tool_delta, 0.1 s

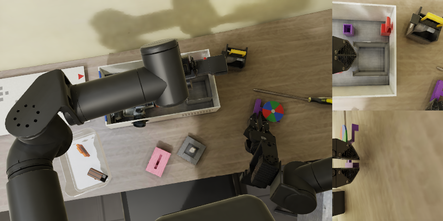R 301 961 137, 19 71 68, -96 0 27, 16. L 66 877 230, 21 97 9, 16 5 -99, 0. Camera 990, 0 99 17, 100 0 0

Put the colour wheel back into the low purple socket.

R493500495500500500484 L500500500
